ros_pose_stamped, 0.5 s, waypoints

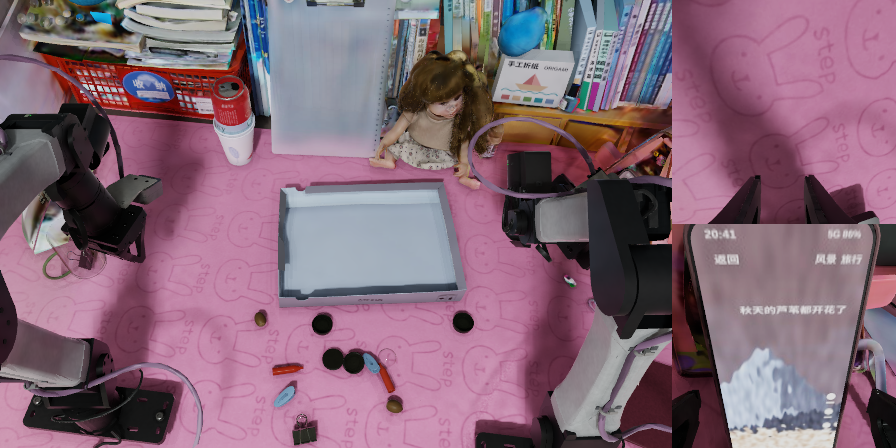R 375 -397 88, 43 -79 -44, -88 -48 0, 88. L 204 308 119, 2 -17 -98, -25 -95 16, 22. Camera -213 -49 834, 58 7 -81, 12 -99 0
right_pose: {position: {x: 0.3748, y: -0.3971, z: 0.0881}, orientation: {x: 0.729, y: -0.432, z: 0.457, w: 0.270}}
right_gripper: {position: 0.0884}
left_pose: {position: {x: 0.2039, y: 0.3080, z: 0.1187}, orientation: {x: 0.988, y: -0.125, z: 0.020, w: 0.085}}
left_gripper: {position: 0.0221}

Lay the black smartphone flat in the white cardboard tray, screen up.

right_pose: {position: {x: 0.3753, y: -0.3974, z: 0.0884}, orientation: {x: 0.730, y: -0.426, z: 0.460, w: 0.272}}
right_gripper: {position: 0.0895}
left_pose: {position: {x: 0.1294, y: 0.1638, z: 0.1010}, orientation: {x: 0.898, y: -0.361, z: -0.119, w: 0.222}}
left_gripper: {position: 0.0218}
